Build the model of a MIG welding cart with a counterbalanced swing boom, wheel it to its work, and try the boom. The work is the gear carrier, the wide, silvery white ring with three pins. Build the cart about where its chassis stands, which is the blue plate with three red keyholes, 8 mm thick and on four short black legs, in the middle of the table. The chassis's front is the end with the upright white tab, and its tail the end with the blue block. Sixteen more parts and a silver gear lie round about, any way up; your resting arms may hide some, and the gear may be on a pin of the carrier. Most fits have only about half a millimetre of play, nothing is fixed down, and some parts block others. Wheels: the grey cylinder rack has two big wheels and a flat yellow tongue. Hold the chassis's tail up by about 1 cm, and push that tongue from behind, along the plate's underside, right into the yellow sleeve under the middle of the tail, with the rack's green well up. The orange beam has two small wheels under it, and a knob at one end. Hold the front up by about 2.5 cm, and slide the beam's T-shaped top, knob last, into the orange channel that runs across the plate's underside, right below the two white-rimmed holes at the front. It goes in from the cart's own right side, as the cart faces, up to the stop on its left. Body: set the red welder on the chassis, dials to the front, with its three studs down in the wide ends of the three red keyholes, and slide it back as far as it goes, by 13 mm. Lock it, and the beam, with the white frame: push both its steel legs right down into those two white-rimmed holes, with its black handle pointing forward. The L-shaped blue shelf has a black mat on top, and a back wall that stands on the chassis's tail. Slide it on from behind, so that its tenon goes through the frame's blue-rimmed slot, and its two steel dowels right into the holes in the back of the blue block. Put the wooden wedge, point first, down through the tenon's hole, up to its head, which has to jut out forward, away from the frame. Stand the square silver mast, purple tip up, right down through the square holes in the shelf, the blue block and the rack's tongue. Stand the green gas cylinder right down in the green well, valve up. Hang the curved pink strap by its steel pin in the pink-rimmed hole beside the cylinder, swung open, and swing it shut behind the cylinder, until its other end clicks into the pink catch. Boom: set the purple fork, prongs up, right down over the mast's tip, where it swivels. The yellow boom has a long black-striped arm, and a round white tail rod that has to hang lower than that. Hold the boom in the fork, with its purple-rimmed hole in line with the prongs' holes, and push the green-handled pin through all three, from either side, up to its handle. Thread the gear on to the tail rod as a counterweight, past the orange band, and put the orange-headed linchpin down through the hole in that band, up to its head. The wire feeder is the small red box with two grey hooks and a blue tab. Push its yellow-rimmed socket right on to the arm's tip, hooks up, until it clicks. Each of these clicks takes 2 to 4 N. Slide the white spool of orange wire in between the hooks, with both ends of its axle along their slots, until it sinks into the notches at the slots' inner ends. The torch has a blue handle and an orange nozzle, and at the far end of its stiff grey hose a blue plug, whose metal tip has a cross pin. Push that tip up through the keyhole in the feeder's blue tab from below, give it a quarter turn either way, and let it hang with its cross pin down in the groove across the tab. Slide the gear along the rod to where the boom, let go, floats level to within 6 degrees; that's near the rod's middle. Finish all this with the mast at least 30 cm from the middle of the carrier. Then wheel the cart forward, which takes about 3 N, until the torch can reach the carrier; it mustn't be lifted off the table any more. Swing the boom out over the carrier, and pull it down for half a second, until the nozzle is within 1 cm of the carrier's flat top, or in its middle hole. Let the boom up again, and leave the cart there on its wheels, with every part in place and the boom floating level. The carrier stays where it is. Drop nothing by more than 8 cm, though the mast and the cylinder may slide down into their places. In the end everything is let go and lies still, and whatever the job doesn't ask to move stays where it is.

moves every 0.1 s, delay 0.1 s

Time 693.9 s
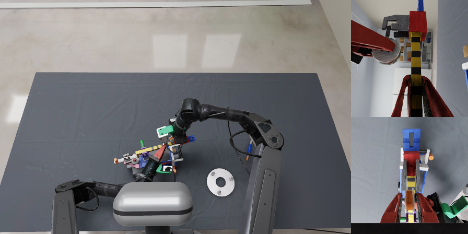C563 R502739344476597493527499404025 L493744340549499587504600499012

R503500500
R503500500
R503500500
R503500500
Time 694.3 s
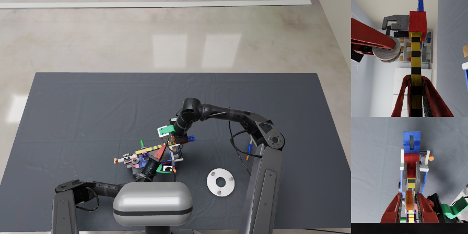C563 R503739345475597493527500404025 L493744340549499587504600499012

hold
hold
hold
hold
hold
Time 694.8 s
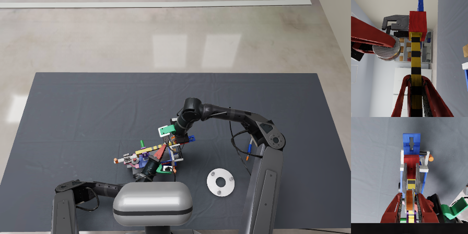C563 R504739345475597493527499404025 L493744340549499587504600499012

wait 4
R502500500
R503500500
R503500501
hold
R501500500
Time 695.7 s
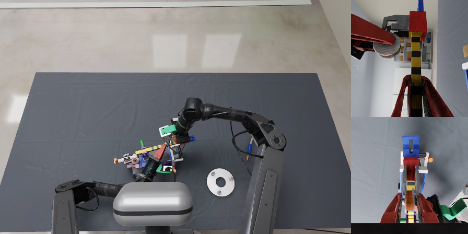C563 R505739345475597492527499404025 L493744340549499587504600499012

R502500500
R503500500
R504500501
R504500501
R505501502
R505500502
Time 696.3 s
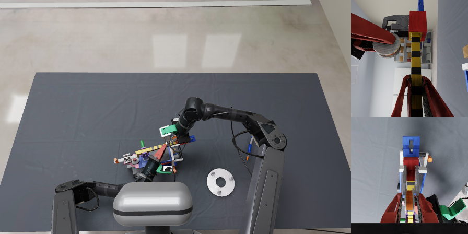C563 R505739345475596492527499404025 L493744340549499587504600499012

R506500502
R507500502
R508501503
R508501503
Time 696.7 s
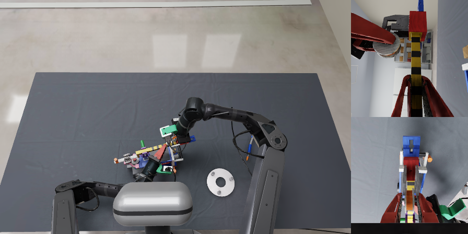C563 R505739345474596491528499404025 L493744340549499587504600499012

R509500503
R510500504
R510500504
R500500500500500500490
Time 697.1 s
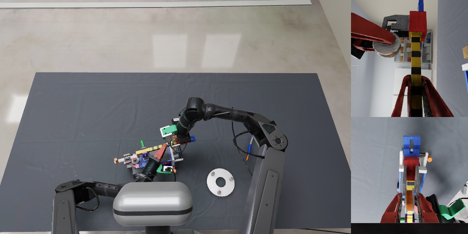C563 R505739345474596491528499404025 L494744340549499587504600499012

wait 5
R500500499
hold
R500501498
L502499500
hold
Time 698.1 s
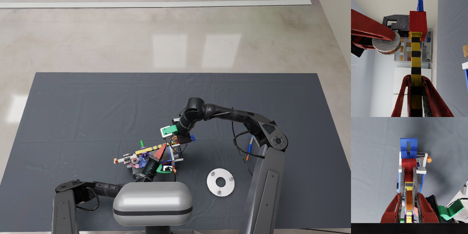C563 R506739345474596491528499404025 L493744340548499587503600499012

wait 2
R500500500
R501501500
hold
R502500501
hold
R502500501
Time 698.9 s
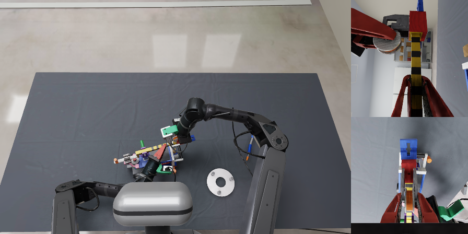C563 R506739345474596491528499404025 L493744340548499587503600499012

R502500501
R503500501
R503500501
R503500501
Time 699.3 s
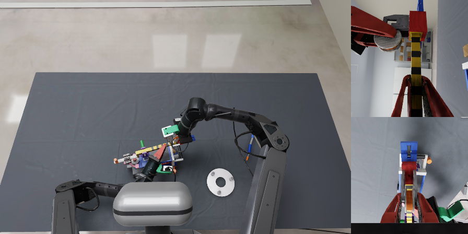C563 R507739345474596492528499404025 L493744340548499587503600499012

hold
R502499500
R502499500
R503500500
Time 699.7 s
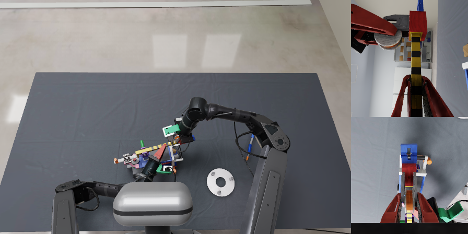C563 R508739345474596492528499404025 L493744340548499587503600499012

R503499501
R503499501
R502499501
R503499501
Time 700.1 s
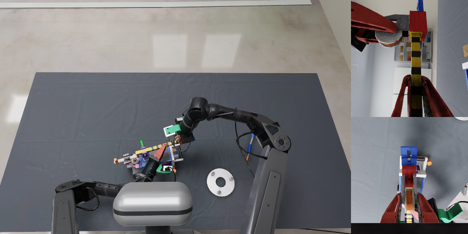C563 R509739345474596492528499404025 L493744340548499587503600499012

R502499500
R503499501
R503500501
R503500500
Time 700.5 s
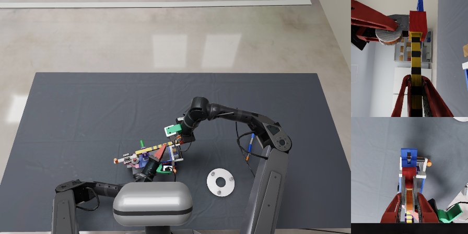C563 R510739346474596492528499404025 L493744340548499587503600499012

R503499501
R503499501
R502499500
R503499500
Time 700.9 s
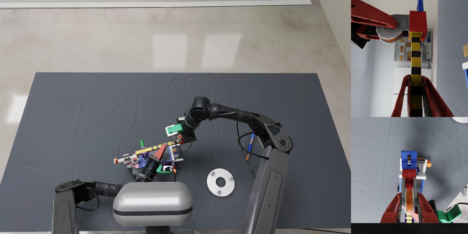C563 R510739346474596492528499404025 L493744340548499587503600499012

R503499500
R502500500
R502500500
R503499501
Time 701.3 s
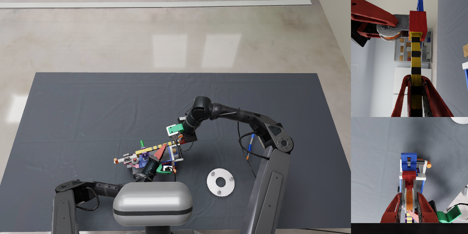C563 R511739346474596492528499404025 L493744340548499587503600499012

R503499501
R503500500
R504500501
R504499501
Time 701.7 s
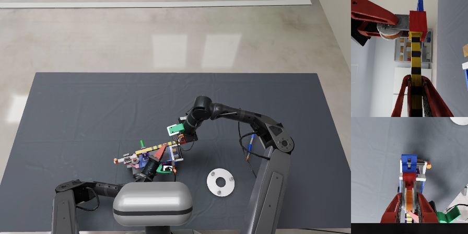C563 R512739346474596492528499404025 L493744340549499587503600499012

R502499501
hold
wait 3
R501500500500500500520
R501500499500500500520
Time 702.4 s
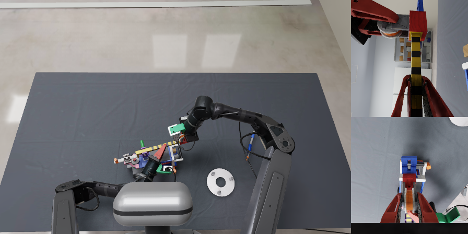C563 R513739347474596492528499404026 L493744340549499587503600499012

R500500500500500500517
hold
hold
hold
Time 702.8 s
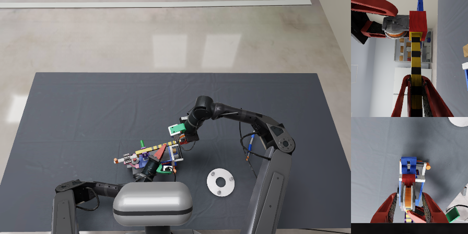C563 R513739346474596491528499404043 L493744340549499587503600499012

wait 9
R503492502
R505484503
R507471505500501500487
R508463505500501500487
R506462505501501500492
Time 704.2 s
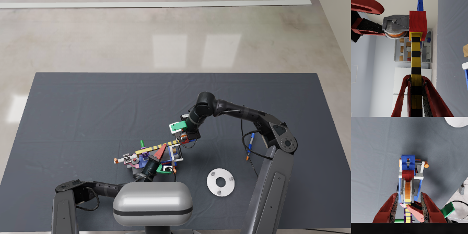C563 R514732347474596490529498404036 L493744340549499587503600499012

R504466503
R502480502
R501492502
hold
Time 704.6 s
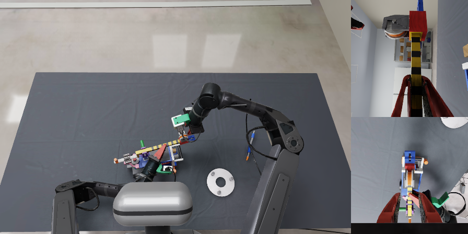C563 R516721348474596492528499404032 L493744340549499587503600499012

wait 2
R501501500499501500500
R504505503499505500500
R509511508498511500500
R515516513498516500500
